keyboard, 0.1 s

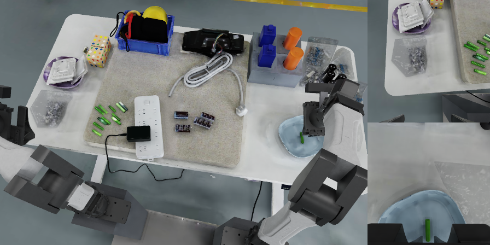R 403 828 341, 6 94 33, 100 -3 -9, 18. L -456 700 290, 14 83 55, 97 -1 -23, 73. Camera 873, 0 91 42, 100 0 0

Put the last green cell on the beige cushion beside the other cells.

R> f3 x1
